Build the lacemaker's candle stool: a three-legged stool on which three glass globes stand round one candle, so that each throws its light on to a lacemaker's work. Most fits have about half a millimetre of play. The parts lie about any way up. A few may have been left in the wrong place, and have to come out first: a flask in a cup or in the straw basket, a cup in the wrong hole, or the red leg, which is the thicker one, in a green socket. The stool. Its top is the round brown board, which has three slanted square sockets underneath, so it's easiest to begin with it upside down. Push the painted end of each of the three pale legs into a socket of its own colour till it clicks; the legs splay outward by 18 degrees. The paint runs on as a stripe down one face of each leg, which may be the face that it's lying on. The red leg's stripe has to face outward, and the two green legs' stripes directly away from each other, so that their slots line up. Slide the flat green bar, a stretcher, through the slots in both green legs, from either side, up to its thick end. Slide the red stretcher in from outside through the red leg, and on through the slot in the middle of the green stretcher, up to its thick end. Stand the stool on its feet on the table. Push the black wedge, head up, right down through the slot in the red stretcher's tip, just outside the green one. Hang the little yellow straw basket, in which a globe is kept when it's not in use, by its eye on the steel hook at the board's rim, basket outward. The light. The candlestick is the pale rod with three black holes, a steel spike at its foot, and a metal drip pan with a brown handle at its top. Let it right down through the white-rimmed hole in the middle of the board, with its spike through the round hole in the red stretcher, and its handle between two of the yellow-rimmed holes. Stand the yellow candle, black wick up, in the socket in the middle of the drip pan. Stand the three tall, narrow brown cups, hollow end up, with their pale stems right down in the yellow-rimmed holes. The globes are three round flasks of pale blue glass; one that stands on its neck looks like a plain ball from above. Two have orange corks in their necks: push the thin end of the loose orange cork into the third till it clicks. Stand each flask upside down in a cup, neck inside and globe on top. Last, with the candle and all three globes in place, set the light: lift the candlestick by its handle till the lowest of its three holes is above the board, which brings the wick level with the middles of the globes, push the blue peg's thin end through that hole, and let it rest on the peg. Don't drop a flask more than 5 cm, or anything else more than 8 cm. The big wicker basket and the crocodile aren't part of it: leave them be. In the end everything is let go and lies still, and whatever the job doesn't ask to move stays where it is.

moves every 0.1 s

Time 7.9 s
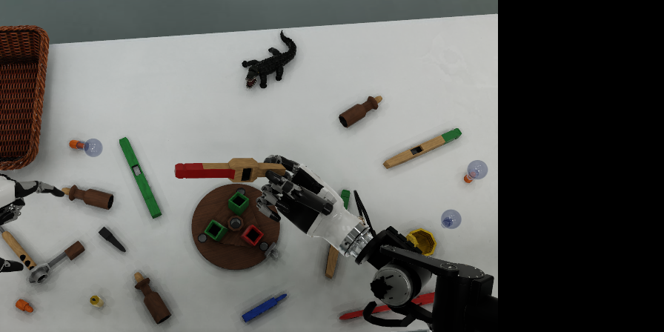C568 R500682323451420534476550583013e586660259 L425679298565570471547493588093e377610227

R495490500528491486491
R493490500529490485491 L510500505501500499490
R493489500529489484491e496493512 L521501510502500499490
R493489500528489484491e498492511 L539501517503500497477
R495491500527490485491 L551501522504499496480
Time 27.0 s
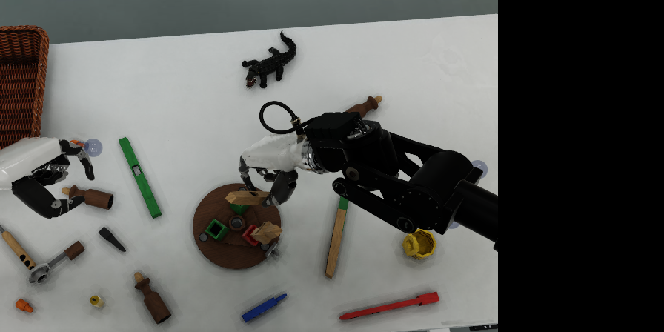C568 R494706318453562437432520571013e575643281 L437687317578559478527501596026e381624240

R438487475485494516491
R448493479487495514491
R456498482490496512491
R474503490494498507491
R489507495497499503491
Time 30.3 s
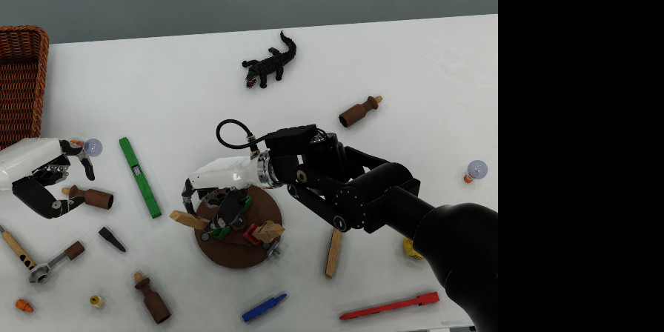C568 R474713311446538425423515562013e556648281 L437687317578559478527501596027e381624240

R506508500
R506508500
R506508500
R506508500
R506508500
R506508500
R505504500500500500491
R504500500500500503491
R503497499500500505491
R501493499500499506491
R500495500500499504491
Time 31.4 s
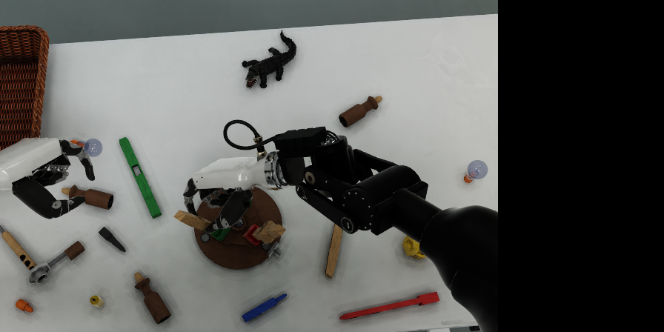C568 R475712310445534424421509561013e558648281 L437687317578559478527501596027e381624240

hold
hold
hold
hold
R501500500500500501491
R501500500500499503491
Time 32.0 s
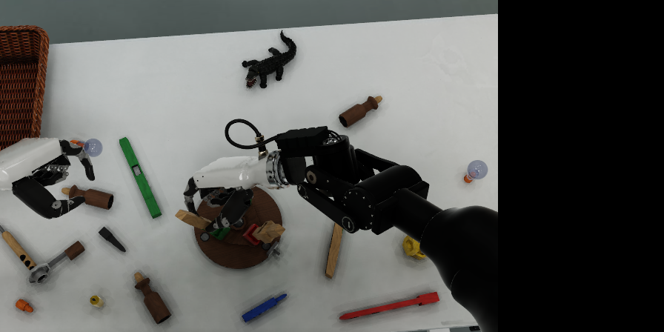C568 R475711310444533424421508561013e558649281 L437687317578559478527501596027e381624240

R502504500
R502507500
R502508500
R502507500
R502507499
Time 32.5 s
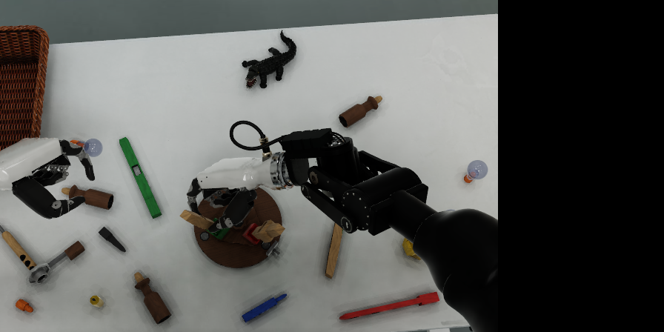C568 R476714311444533424421506561013e556649280 L437687317578559478527501596027e381624240

R502507500
R502506500
R501503499
R501503499
R501503499
R501503499
R501503499
R501503499
R501503499
R501503499
R501503499
R501502499
R501502499
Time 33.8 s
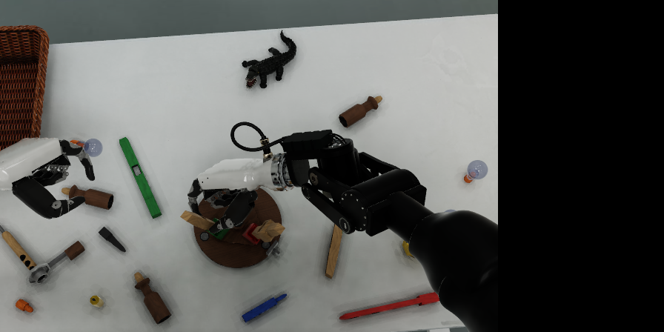C568 R476715311444532424421506561013e555650280 L437687317578559478527501596027e381624240

R502503499
R502503499
R502502499500500500514
R502501499500500500508
R502500499500500500518
R501498500500500500515
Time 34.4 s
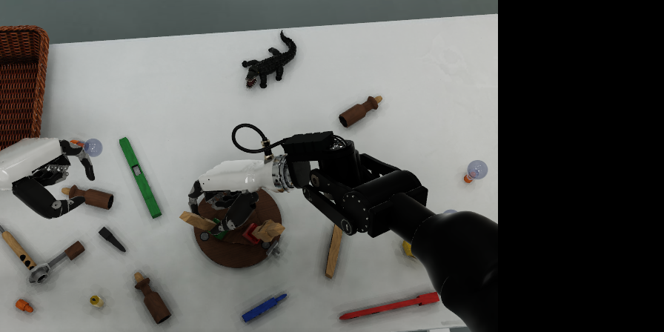C568 R477715311444533424421506560023e556650280 L437687317578559478527501596027e381624240

R501498501500500500509
R501497501
R503492505
R505486508
R513483514502500498500
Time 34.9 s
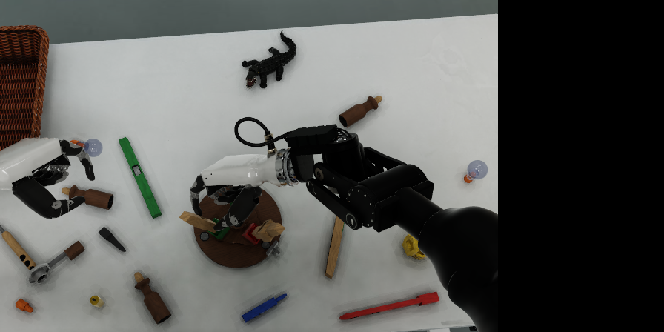C568 R479712312445533423420506560026e559648281 L437687317578559478527501596027e381624240

R520482517505499497500
R534491518512497493500
R546501516517495489500
R556507514520494488500
R559509512521493488500
